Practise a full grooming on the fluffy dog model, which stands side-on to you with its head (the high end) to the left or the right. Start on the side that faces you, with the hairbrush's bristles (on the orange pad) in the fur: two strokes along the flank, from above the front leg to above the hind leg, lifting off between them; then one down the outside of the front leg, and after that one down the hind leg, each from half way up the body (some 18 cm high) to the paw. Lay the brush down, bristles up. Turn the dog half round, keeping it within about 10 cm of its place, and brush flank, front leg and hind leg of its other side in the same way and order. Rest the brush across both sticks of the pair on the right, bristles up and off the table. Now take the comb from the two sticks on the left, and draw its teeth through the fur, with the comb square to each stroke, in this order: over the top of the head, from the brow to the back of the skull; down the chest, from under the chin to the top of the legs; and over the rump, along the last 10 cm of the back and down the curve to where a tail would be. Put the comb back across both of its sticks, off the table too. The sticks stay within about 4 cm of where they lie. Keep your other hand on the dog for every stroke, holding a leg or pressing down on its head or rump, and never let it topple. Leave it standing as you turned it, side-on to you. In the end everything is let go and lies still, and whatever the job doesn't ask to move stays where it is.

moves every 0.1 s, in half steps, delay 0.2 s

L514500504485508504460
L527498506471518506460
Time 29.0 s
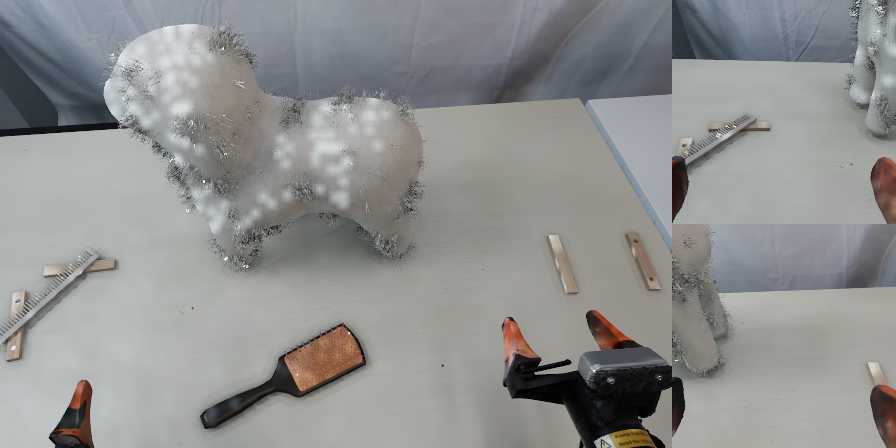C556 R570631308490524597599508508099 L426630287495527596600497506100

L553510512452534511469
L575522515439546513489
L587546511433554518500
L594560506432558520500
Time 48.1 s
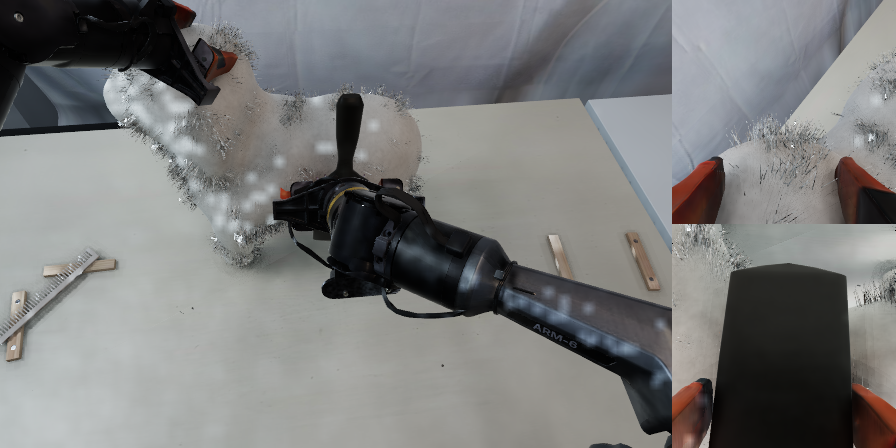C556 R509619344496571570400500493068 L470582368545555571568531434059

R586508519511492453490 L500524498492500503500
R581504530520492448490 L500524498492500503500
R577498541524492443490 L500524498492502503500
R567500512517492452490 L498524500492500503500
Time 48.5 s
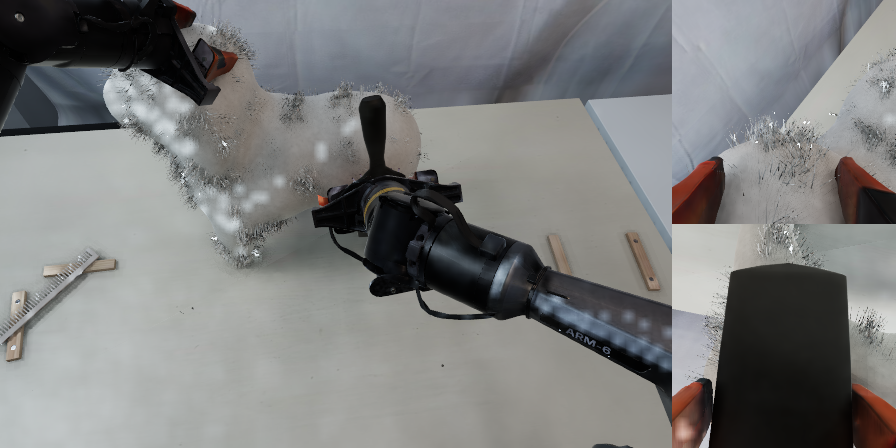C556 R520620346505568573403520488068 L470582368545555571568530434059

R558504476507494465490 L498524498492502503500
R551510439499496476490 L500524498492502503500
R544512418496494483490 L500524498492500503500
R486508427497504522490 L498524498492500503500
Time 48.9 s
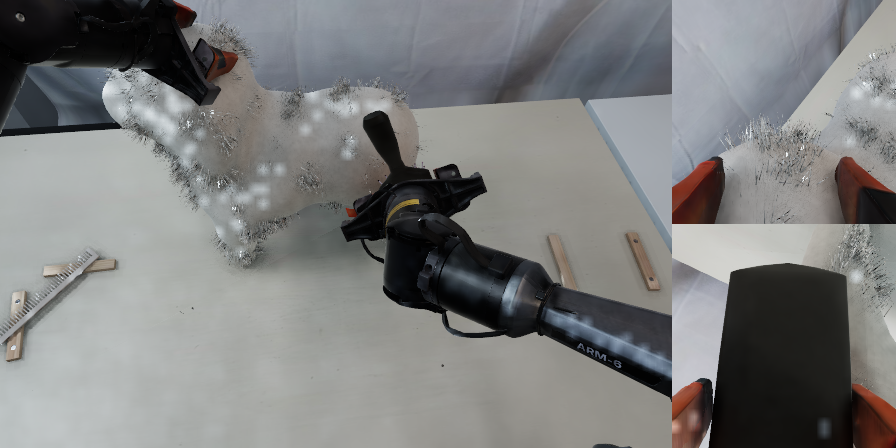C556 R529620346514559580410541485068 L471582368545555571568531433059

R431504444498516558490 L500524498492500501500
R378504460491528588490 L498524498492500501500
R349502468486534599490 L500522498492500501500
R330508475478536594490 L500520498492500501500
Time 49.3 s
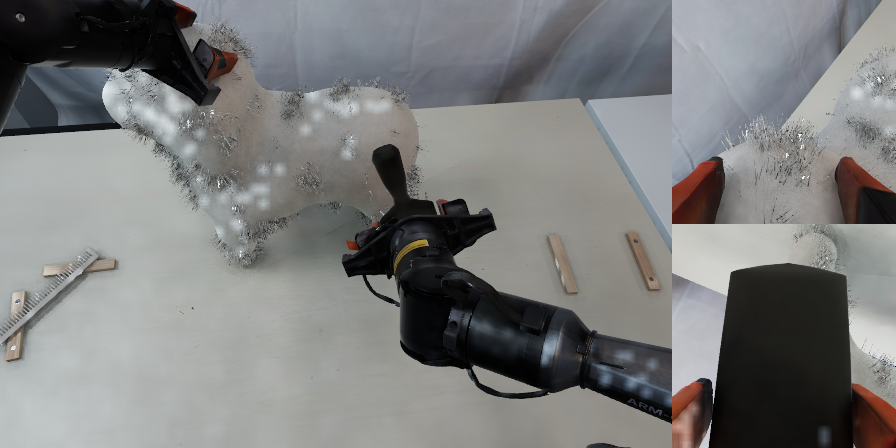C556 R525620335506560579405528486068 L471582368545555571568531433059

R324514476473536585490 L498520498492500501500
R325518479474532569490 L500522498492500501500
R329520481476530557490 L500522498492500501500
R346518500483526544490 L498524498492500503500
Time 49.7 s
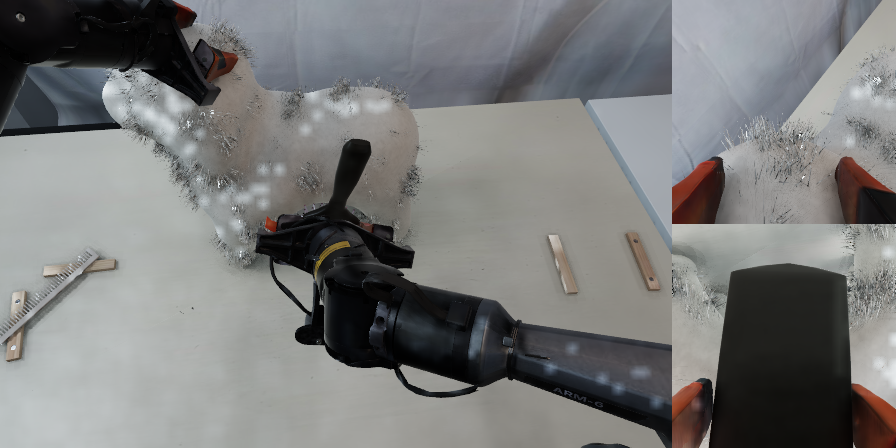C556 R499619331488566574402478503068 L471582368545555571568531433059

R364514517489526533490 L498522498492500501500
R400514522493524521490 L500522498492500501500
R428514522496522514490 L500524498492500501500
R462514511495516507490 L500522498492500501500
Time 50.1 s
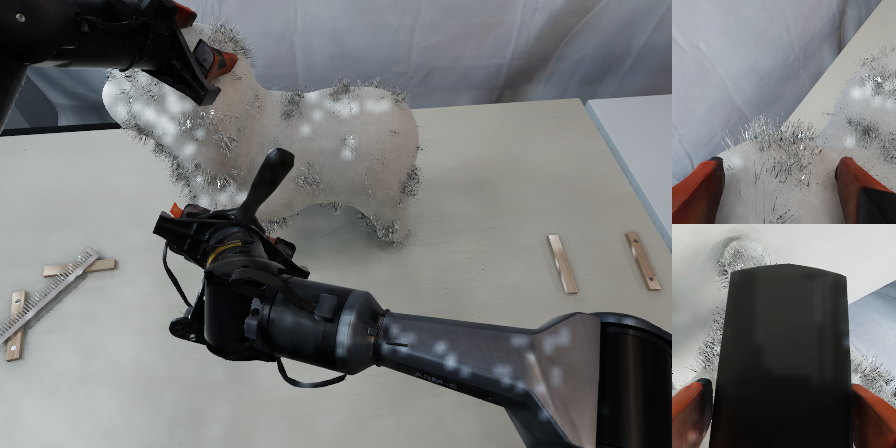C556 R472620331478567571412455516068 L470582368545555571568531433059

R485512504495510503490 L500522498492500501500
R498512498496506501490 L498522498492500501500
R502510498496506499490 L498524498492500501500
R502510498496506499490 L500522498492500501500
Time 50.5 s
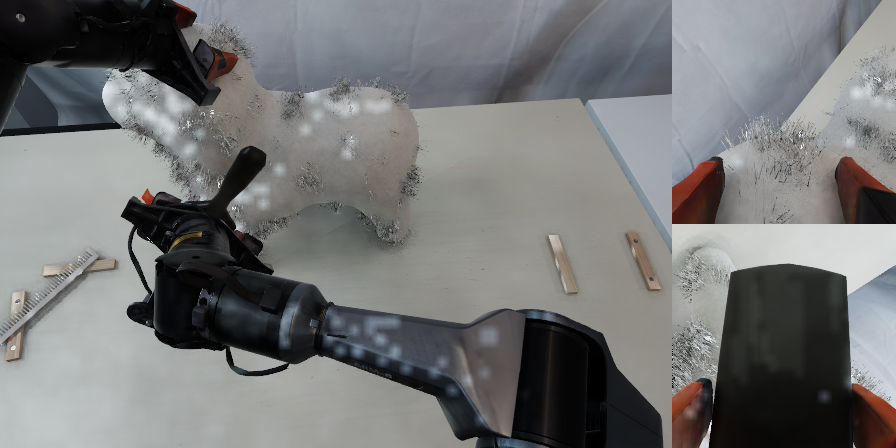C556 R465621334480566572416451522068 L470582368545555571568531433059

R502510498496504499490 L498522498492500503500
R500510498 L498520498493500503500
R500506498 L498522498492500501500
R500504500 L500522498492500501500
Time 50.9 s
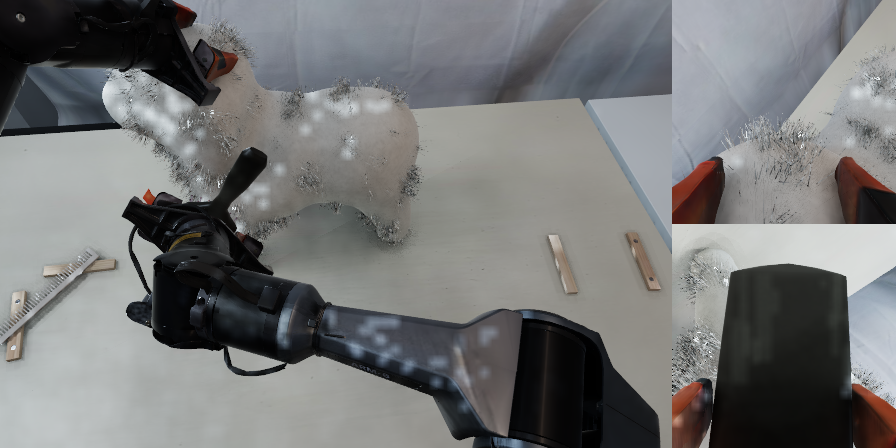C556 R465622334482567572416451524068 L470582368545555571568531433059

L500522498492500501500
L500522498492500501500
L500522498492500501500
L500522498492500501500
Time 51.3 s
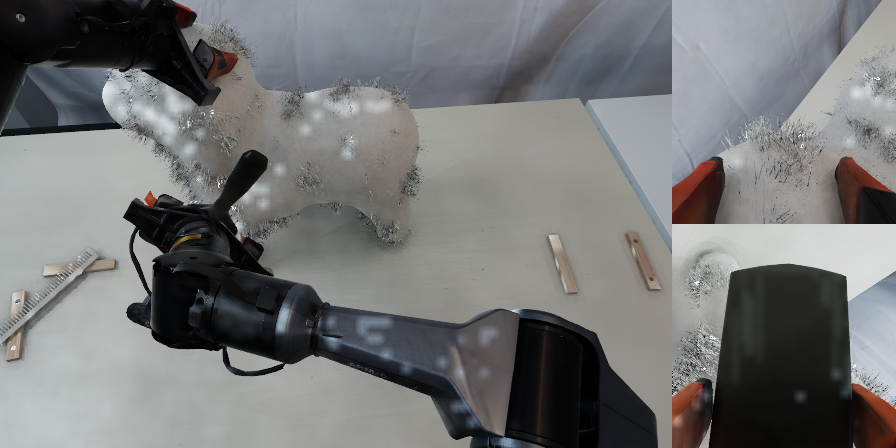C556 R465623334482568572416452525068 L470582368545555571568531433059

R511504508501492490490 L498522498492500501500
R520508515505482482490 L500524498492500501500
R512506528504478484490 L498522498492500501500
R504496545505480495490 L498522498492500503500
R498488552504482499490 L498522498492500501500
R499488550504482499490 L498522498492500501500
R518492527498478484490 L500522498492500501500
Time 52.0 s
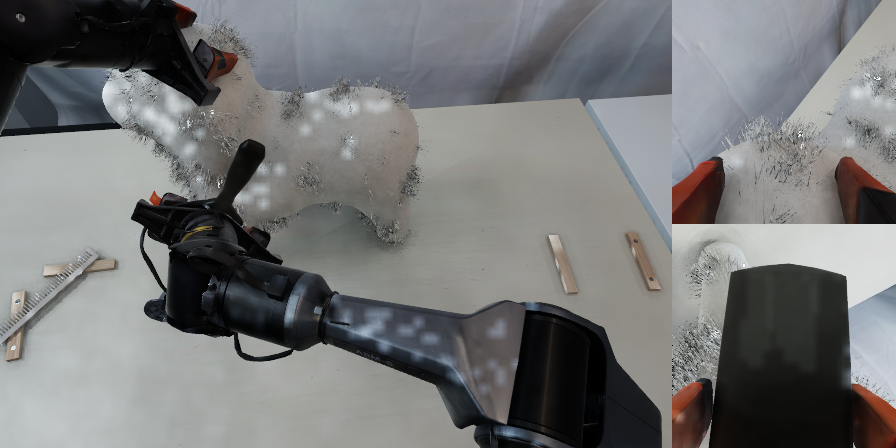C556 R467624338480568571411457516068 L470582368545555571568531433059

R535494509494472471490 L498522498492500503500
R559488511497468463490 L498522498492500503500
R575482513500466458490 L500522498492500501500
R588478521506470458490 L500522498492500501500
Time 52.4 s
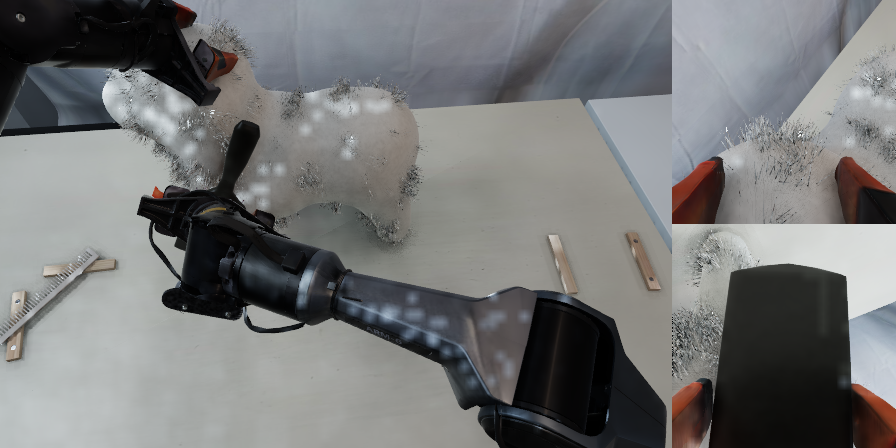C556 R468624340477572566406466505068 L470582368545555571568531433059

R595474526510474459490 L500522498492500501500
R597478526515484464490 L500522498492500501500
R596482524519490468490 L500522498492500501500
R593490526520496473490 L500522498492500501500
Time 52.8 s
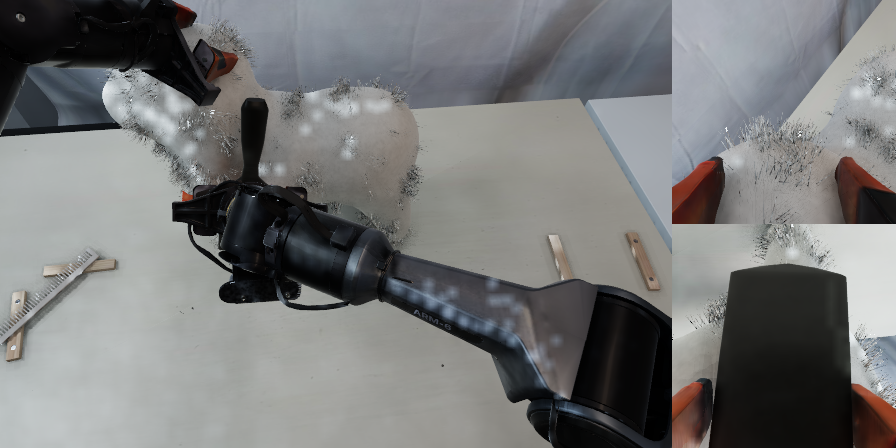C556 R479621341482575564402486488068 L470582368545555571568531433059

R589496529520500477490 L500522498492500501500
R584498530519500481490 L500522498492500501500
R582496534516502484490 L500522498492500501500
R586494537512504488490 L500522498492500501500
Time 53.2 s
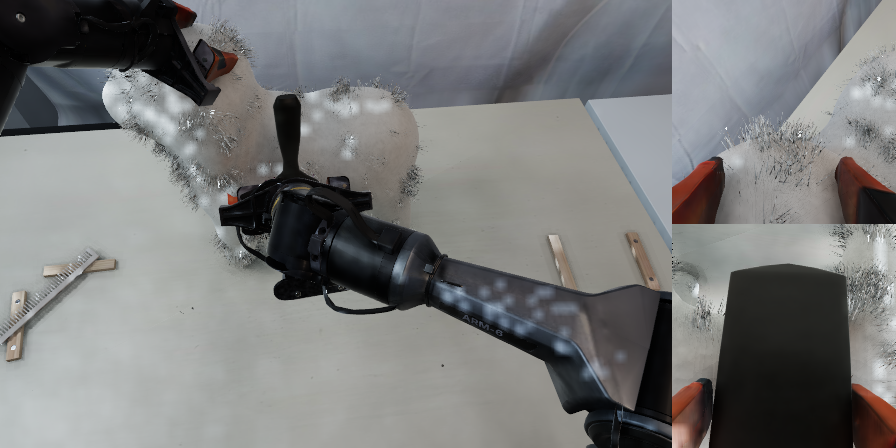C556 R493620344490571569401501485068 L470582368545555571568531433059

R591492540510506487490 L500522498492500501500
R597490540508506485490 L500522498492500501500
R601490539507504479490 L500522498492500501500
R602494535511500469490 L498524498492502503500
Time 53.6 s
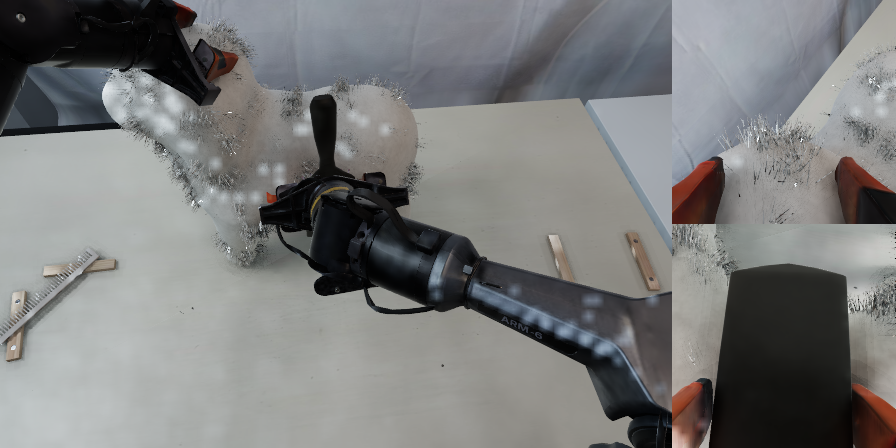C556 R505621347496569572401508487068 L471582368545555571568531433059

R601500529514496460490 L499524496492502503500
R587500527519492454490 L501522496492502503500
R575496525523488453490 L499524496492500503500
R567494528524484449490 L499524496492500501500
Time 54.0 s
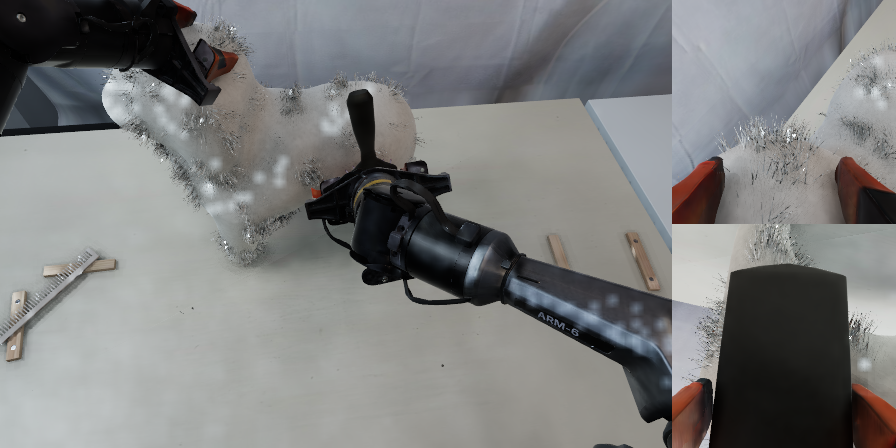C556 R519621350506566575403523488068 L471582368545555571568531434059

R562494531524482447490 L501522496492500501500
R559498498515484456490 L501520496492500501500
R558502462505488462490 L499520496492500501500
R530500434501494490490 L499520496492500501500
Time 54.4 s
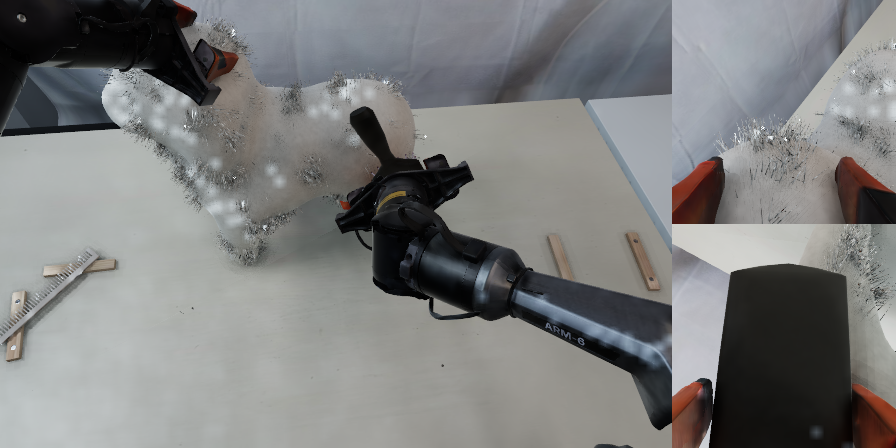C556 R528622353515555582414548484068 L471582369545555571568531434059

R502500419500498512490 L499520496492500501500
R436484428495504548490 L499520496492500501500
R386474437489508575490 L499520496492500501500
R352466450480512584490 L499520496492500501500
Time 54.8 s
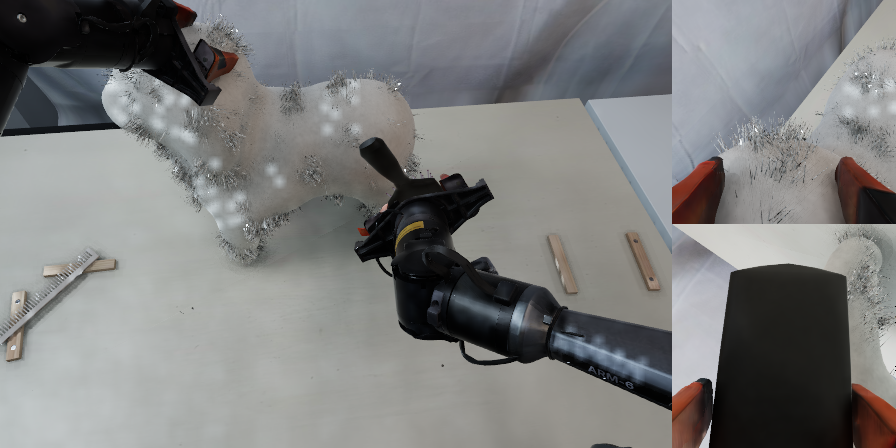C556 R530621344513553584415550481068 L471582369545555571568531434059

R338464460474514581490 L499520496492500501500
R337474470470514570490 L499520496492500501500
R340484475469516562490 L499520496492500501500
R353490483472516551490 L499520496492500501500
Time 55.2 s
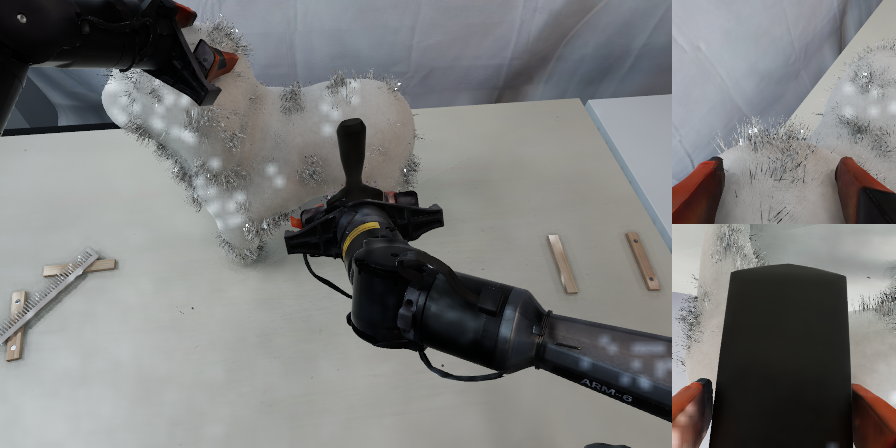C556 R507615337493563578401506486068 L471582369545555571568531434059

R366494489476514541490 L499520496492500501500
R396498493482510530490 L499520496492500501500
R420500494487508522490 L499520496492500501500
R456502496492504511490 L498520498492500503500
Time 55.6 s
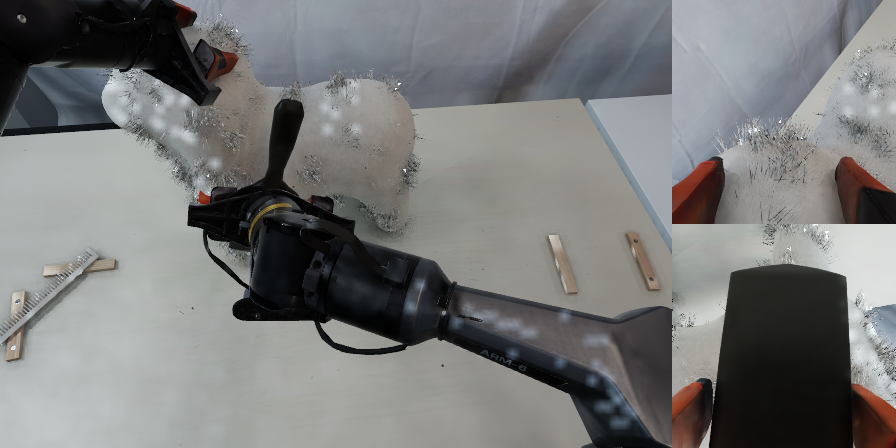C556 R482612334479569569403476495068 L471582369544555571568531434059

R478502497497502506490 L499518496492500503500
R494502499 L499522496492500501500
L501522496492500501500
L501522496492500501500
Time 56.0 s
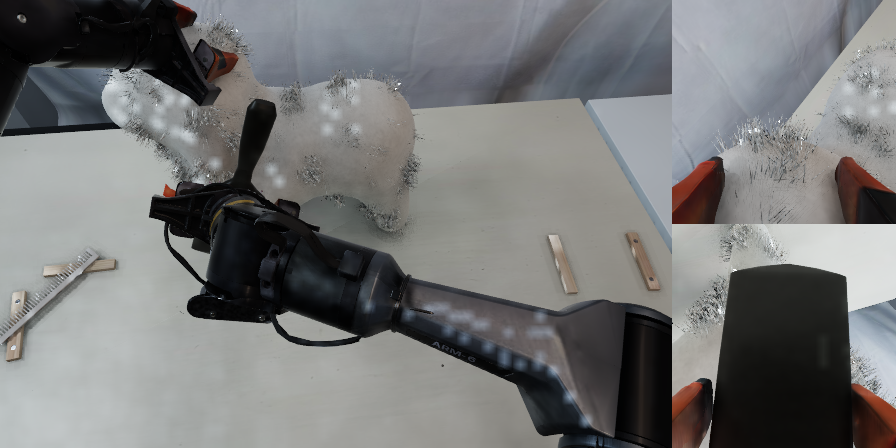C556 R475612334477571567405469499068 L471582369544555571568531434059

L499520496492500501500
L499518496492500501500
L501518496492500501500
L499520496492500501500
L499522496492500501500
L501522496492500501500
L499520496492500501500
L499518496492500501500
L501518496492500501500
L499520496492500501500
L499522496492500501500
R507502505502488488490 L501522496492500501500
R517504511503476476490 L501520496492500501500
R519502519506472471490 L499518496492500501500
R526498528506476471490 L499518496492500501500
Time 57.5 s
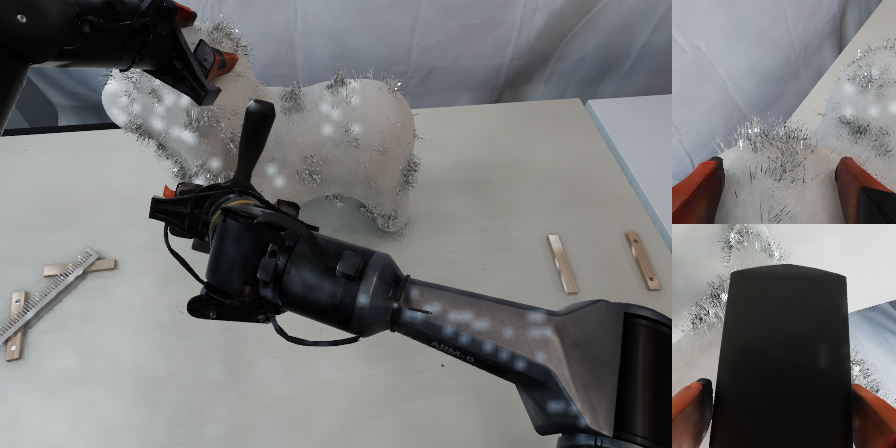C556 R475613333477571566404472497068 L471582369544555571568531434059

R515492539510488485490 L499522496492500501500
R501486547512498498490 L501522496492500501500
R491496547516502502490 L501522496492500501500
R487506545518502499490 L499518496492500501500
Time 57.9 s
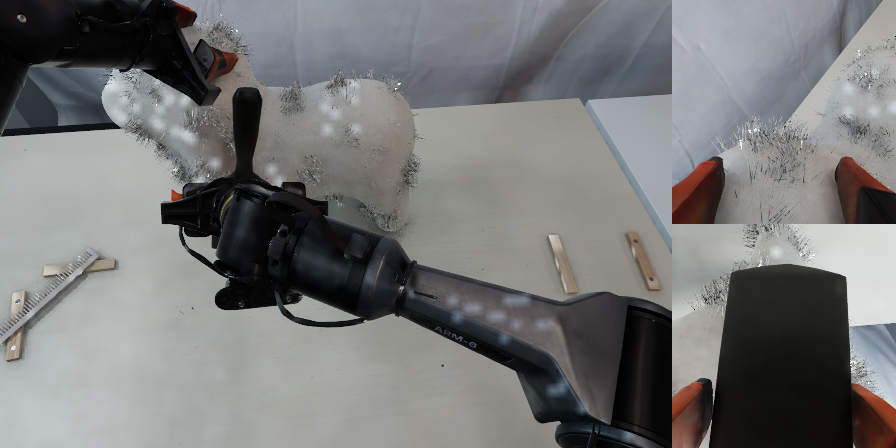C556 R477613337478572566402484485068 L471582369544555571568531434059

R489530523518496484490 L501518496492500501500
R490548503518492472490 L499520496492500501500
R489566492525492465490 L499522496492500501500
R494578489530494462490 L499522496492500501500
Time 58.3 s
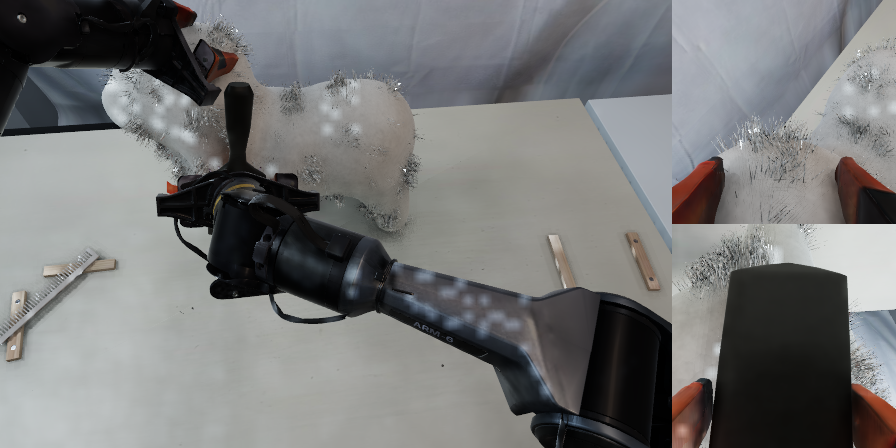C556 R475614341480567572402488483068 L471582369544555571568531434059

R499580496535500469490 L499520496492500501500
R502576502538504475490 L499518496492500501500
R503576510534504487490 L499518496492500501500
R502576514531504492490 L499520496492500501500
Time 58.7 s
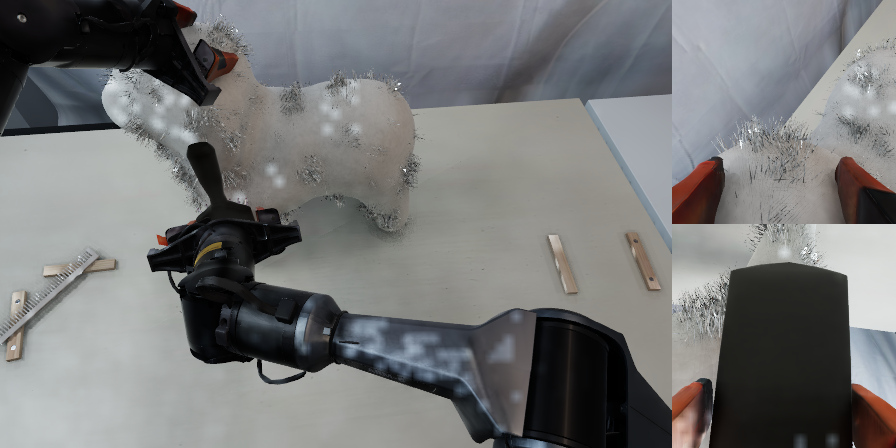C556 R471626337486558580403507479068 L471582369544555571568531433059

R504574515526502502490 L499522496492500501500
R502574512521500505490 L499522496492500501500
R503570521514500512490 L499520496492500501500
R500568528510500518490 L498518498492500501500
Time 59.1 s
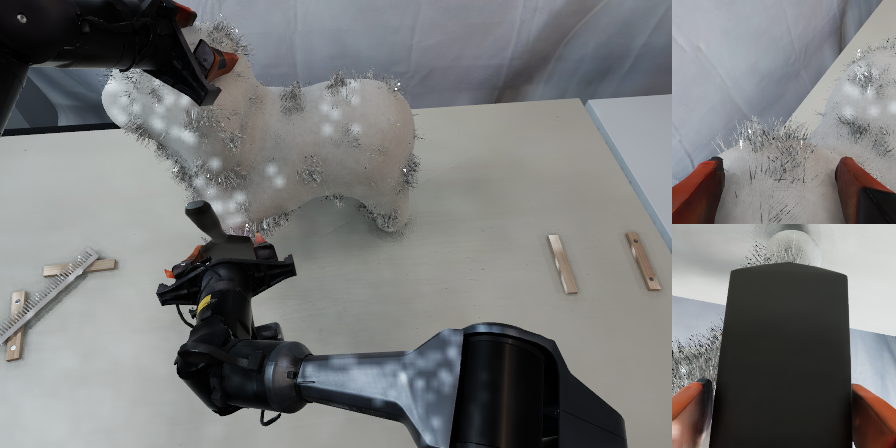C556 R470640337488547588402511481068 L471582369544555571568531433059

R505548505508500515490 L499518496492500501500
R513530480508500511490 L499522496492500501500
R533500456508502503490 L499522496492500501500
R548480436505502497490 L499520496492500501500
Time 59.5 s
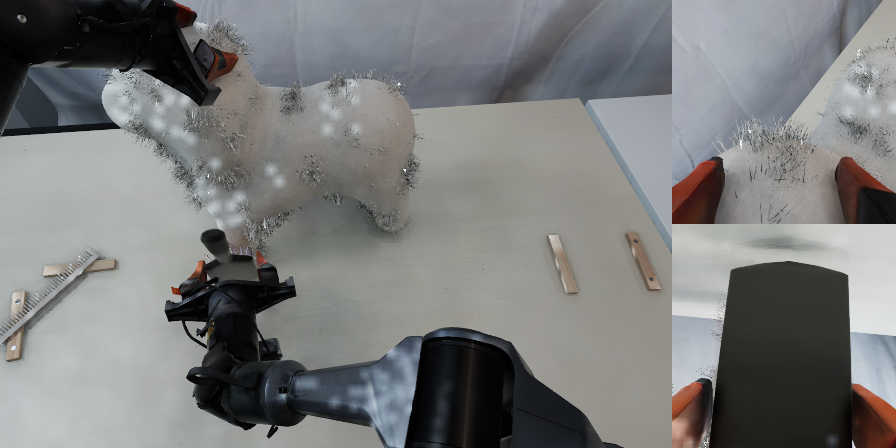C556 R469651337483542589402503480068 L470582369544555571568531433059

R582440465495510491490 L499518496492500501500
R614410507488520488490 L499520496492500501500
R644396537478526483490 L499520496492500501500
R661398546473524480490 L499522496492500501500
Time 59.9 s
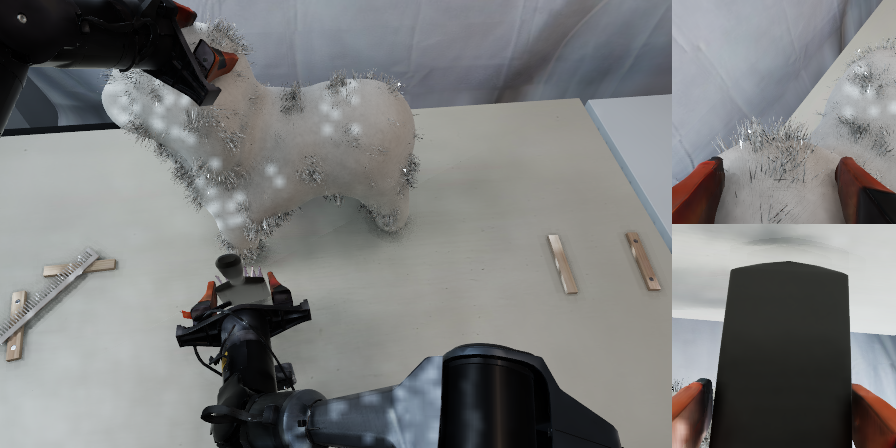C556 R475647329483544588402502481068 L470582369544555571568531433059

R663404534471514480490 L499520496492500501500
R659410521468504481490 L499520496492500501500
R642418511472494486490 L498518498492500501500
R629424505477488491490 L499520496492500501500
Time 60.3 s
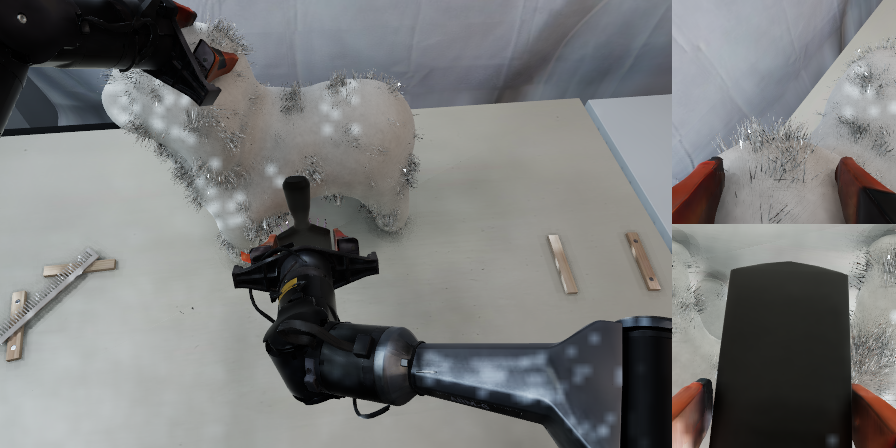C556 R499629336497556583401507492068 L470582369544555571568531433059

R601440499485486494490 L499522496492500503500
R579454495491486495490 L499522496492500503500
R545478494495490495490 L499520496492500501500
R523494497497492495490 L501522496492500501500
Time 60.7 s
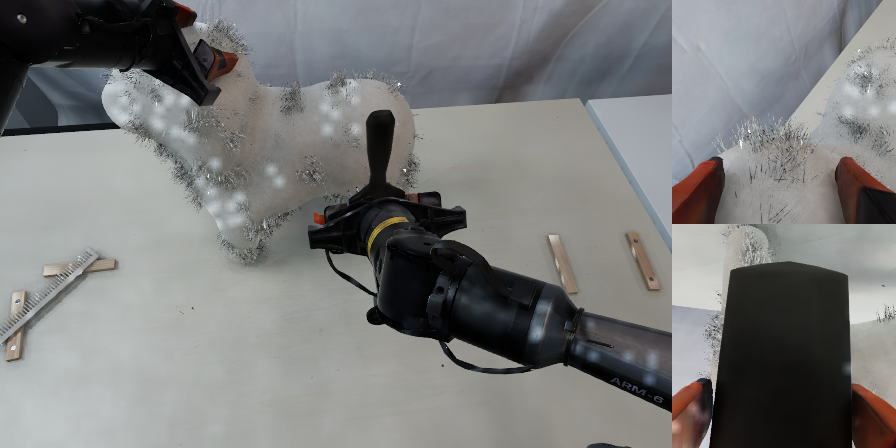C556 R518615337496565576401509488068 L470582369544555571568531433059

R510504497497496495490 L501522496492500501500
R506506499 L499520496492500501500
R508506499 L499518496492500501500
R508504499 L501518496492500501500
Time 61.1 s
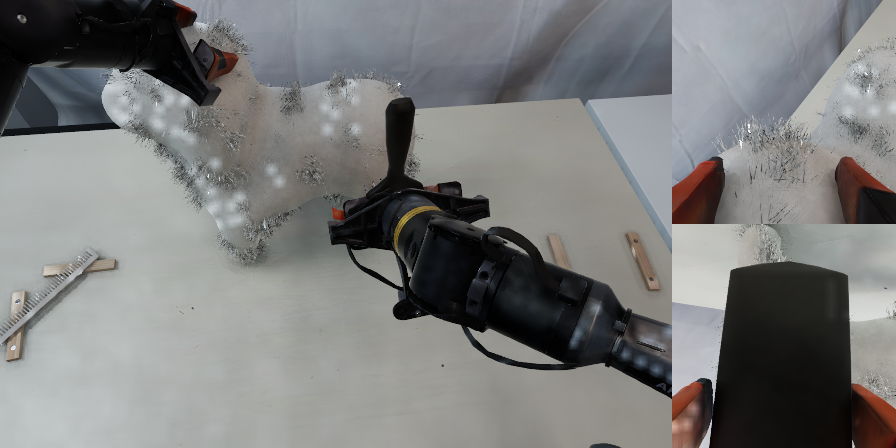C556 R521613337494566575402510484068 L470582369544555571568531433059

R506504499 L499520496492500501500
R504502499 L499522496492500501500
L501522496492500501500
L499520496492500501500
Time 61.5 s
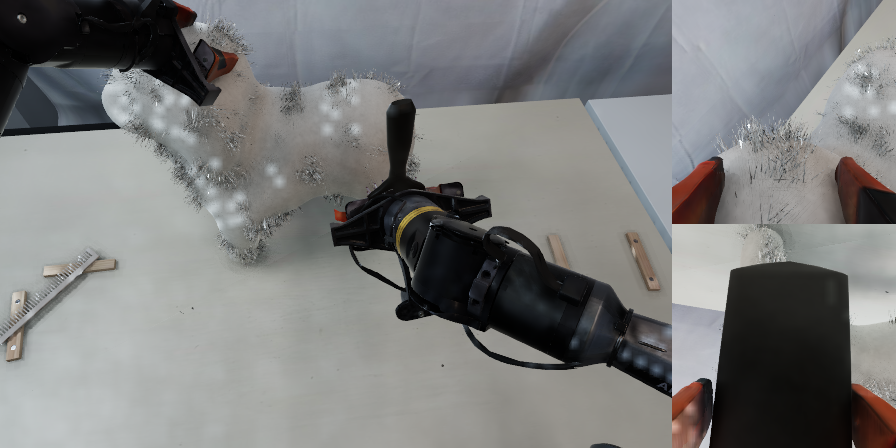C556 R522613337495567574402511484068 L470582369544555571568531433059

L499518496492500501500
L499518496492500501500
L499520496492500501500
L499522496492500501500
R505506519512504500490 L501522496492500501500
R513510538523506497490 L499520496492500501500
R516510543528492474490 L499518496492500501500
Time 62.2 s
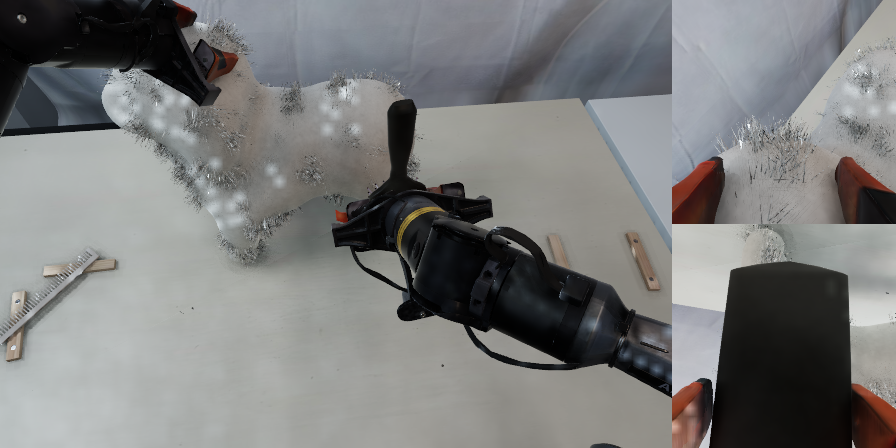C556 R523613337495567574402511484068 L470582369544555571568531433059

R517510539527476451490 L501518496492500501500
R507504535522470447490 L499520496492500501500
R498500538517474454490 L499522496492500501500
R490490543514484474490 L501522496492500501500
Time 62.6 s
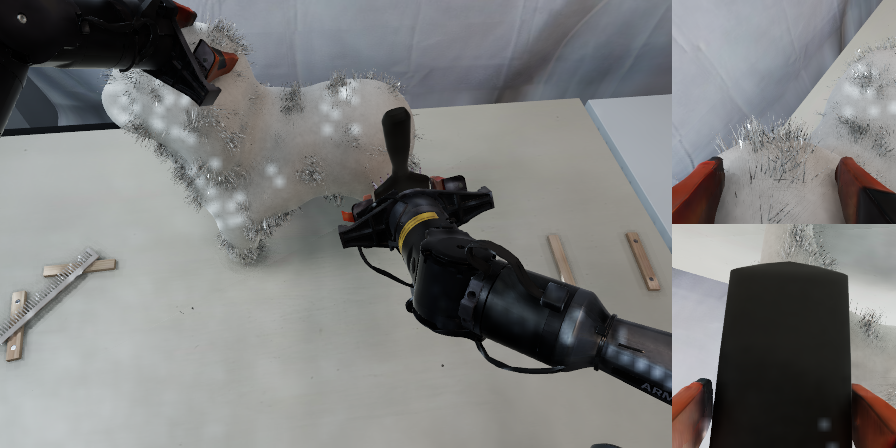C556 R525615342498557582405526480068 L470582369544555571568531433059

R487486547512492488490 L499520496492500501500
R485488546509496493490 L499518496492500501500
R487496545507498493490 L499518496492500501500
R495528534502500486490 L499520496492500501500
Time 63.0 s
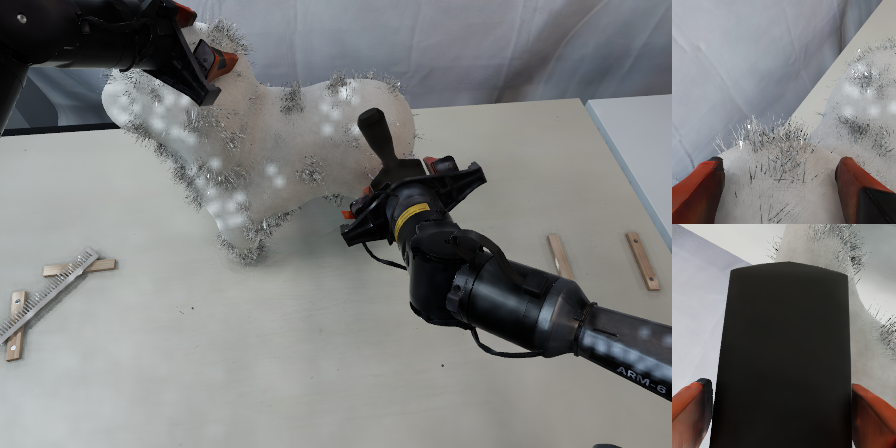C556 R524614348498551586412540474068 L470582369544555571568531433059

R502554527497502479490 L499522496492500501500
R505568523501506480490 L499522496492500501500
R507576519505508480490 L499520496492500501500
R510574514512510486490 L499520496492500501500
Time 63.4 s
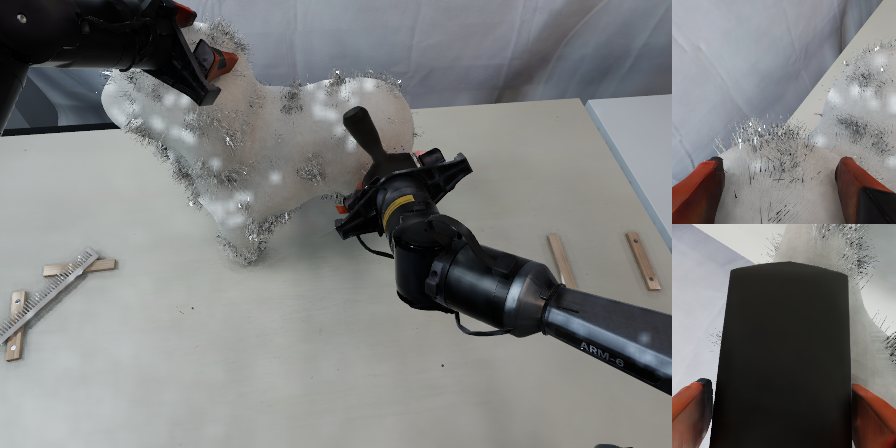C556 R523619352501552586415546473068 L470582369544555571568531434059

R508568511518512490490 L499518496492500501500
R508566511519514495490 L499520496492500501500
R508566511519518495490 L501520496492500503500
R508572513515520494490 L499522496492500503500
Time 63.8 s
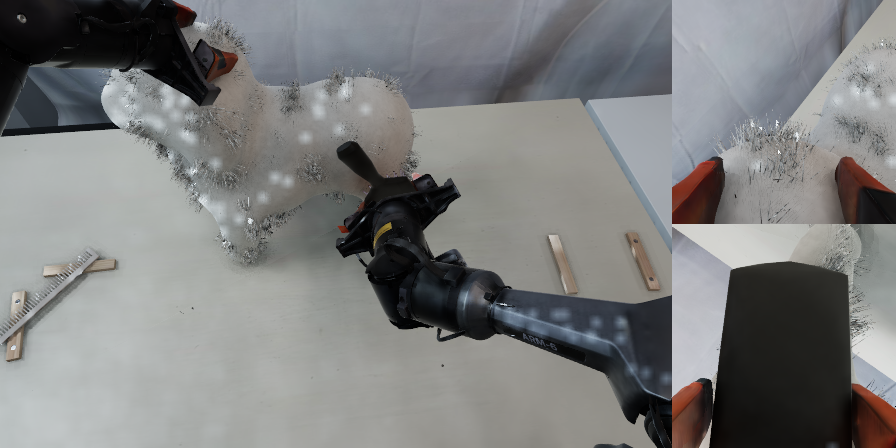C556 R525633354509549587417552480068 L470582369544555571568531434059

R508578515511522494490 L501522496490500501500
R513568524515524494490 L499522496492500501500
R513554532523526497490 L501522496492500501500
R515524492522514491490 L501522496492500501500
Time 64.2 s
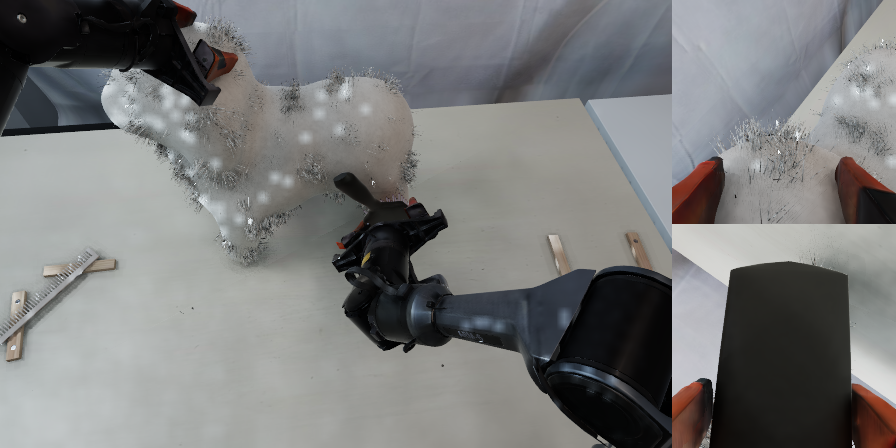C556 R527647355520545587417555490068 L470582369544555571568531434059

R515504450517500482490 L501518496492500501500
R508490428507496495490 L501518496492502501500
R499478425502498512490 L501520496492502501500
R485462449499512548490 L501500492488502502500
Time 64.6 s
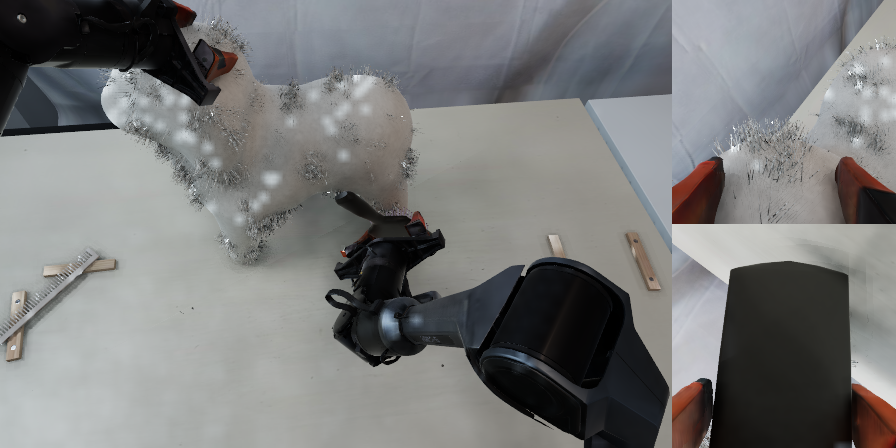C556 R530652353527538589419559500068 L470582369544555571568531434059

R474452470498524572490 L499478492485502504500
R479458481496538584490 L499446492496498499500
R486464484495548588490 L499414494511494492500
R495470481494556584490 L499418494516492490500
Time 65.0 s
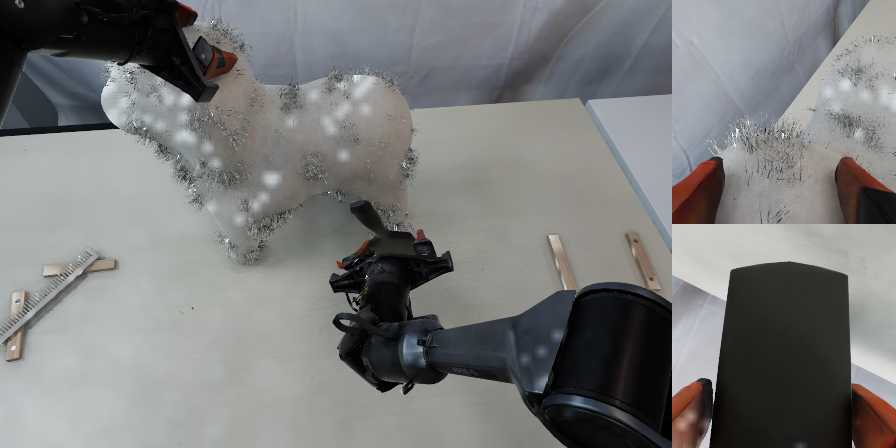C556 R527647345522546586407537504068 L470582368544559567566529431059

R501474480492560582490 L499424494518494490500
R501474478490562579490 L499426494519494493500
R499474478490562579490 L501426494519496493500
R498480486494544554490 L501426496519496493500
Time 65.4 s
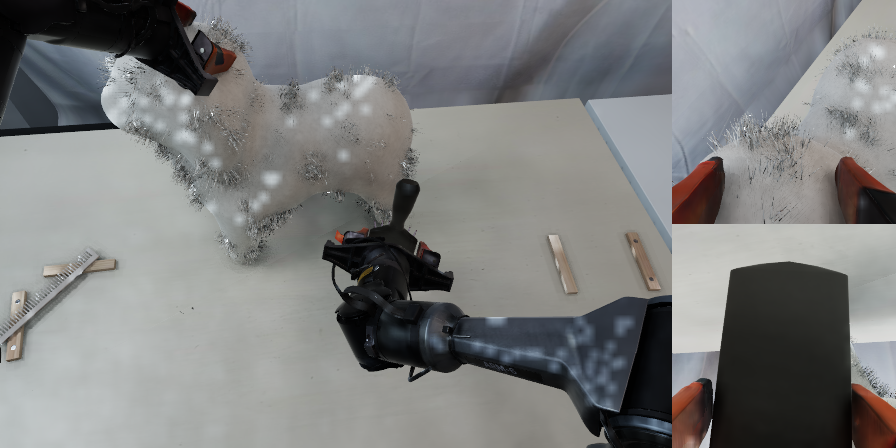C556 R526642342521560577405494531068 L470582368543562565567527431059

R499488494498524528490 L499428496520496491500
R500494500501510510490 L501436496517496492500
R499494504501506504490 L501450496515498494500
R499494504503504505490 L503460496511500496500
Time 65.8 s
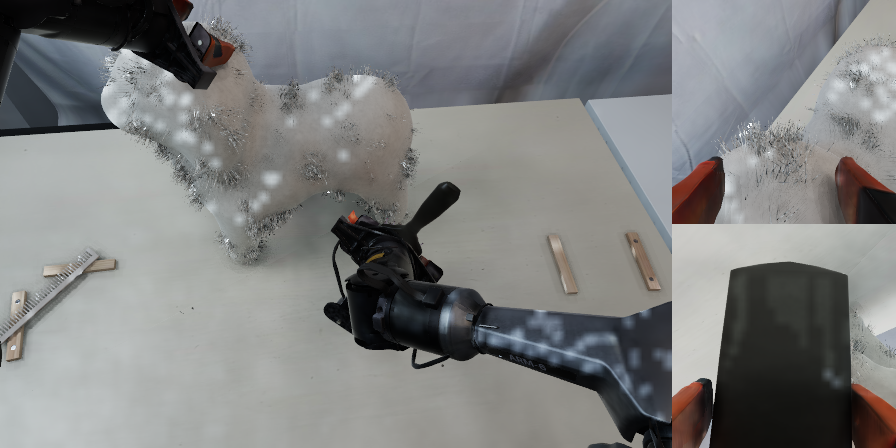C556 R526640339520569570419472551068 L470579368543560567568528432059

R497494504503504505490 L500476498508500497500
R500494502 L502490498
R500494502
R500496502 L502506500
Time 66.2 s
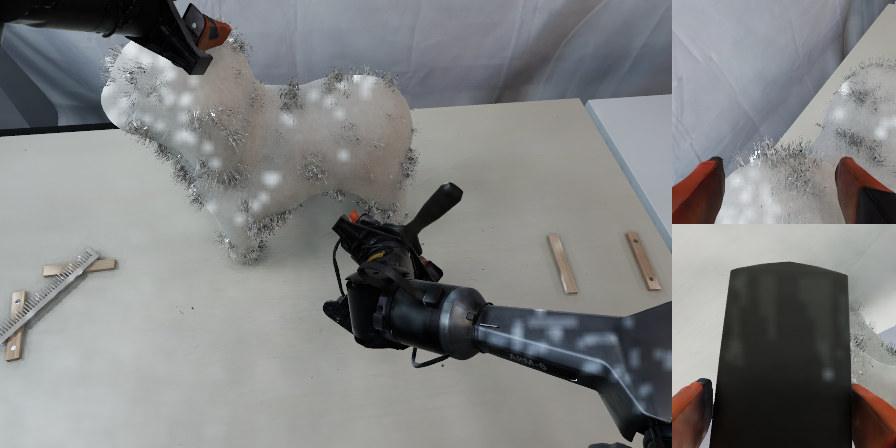C556 R526640339520569570420470553068 L470573368544555571569530434059

L502508500
L500506500
L500506500
hold
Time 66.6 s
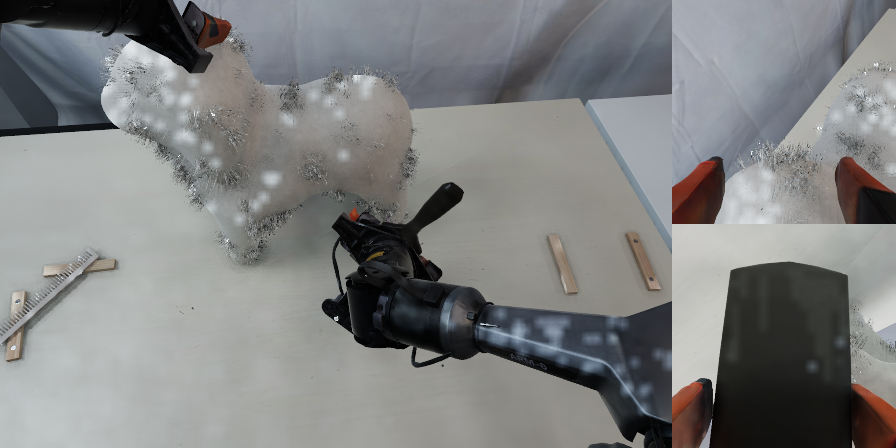C556 R526640339520569570421469553068 L470572368544554572569530435059

hold
hold
hold
R496492489495518521490
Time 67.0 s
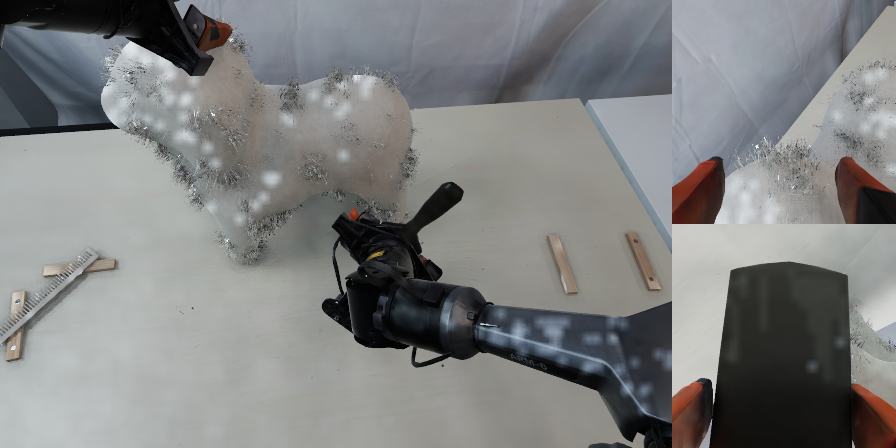C556 R526640339520569570421469553068 L470573368544555571569530434059

R491486480489538547490
R487478476486552567490
R486474474483558576490
R484472473481560578490
R482472473479560578490
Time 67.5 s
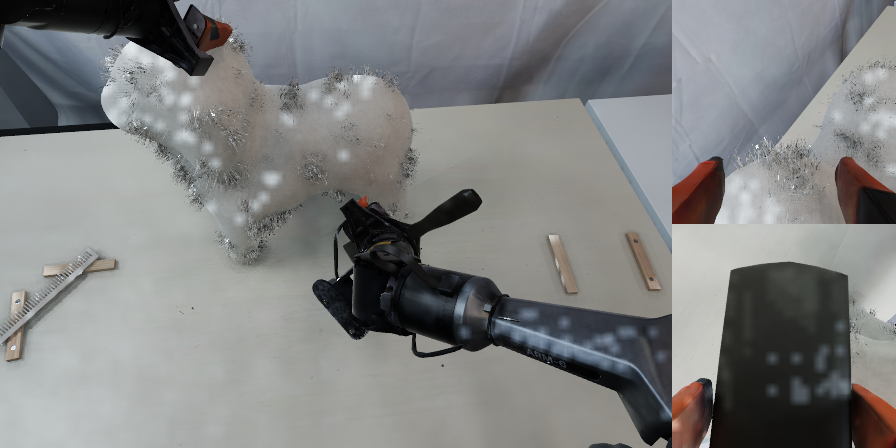C556 R525636337516575564441455567068 L470573368544555571569530434059

R478472471477562575490
R478472471475562575490
R480474471473562573490
R480474471471564573490
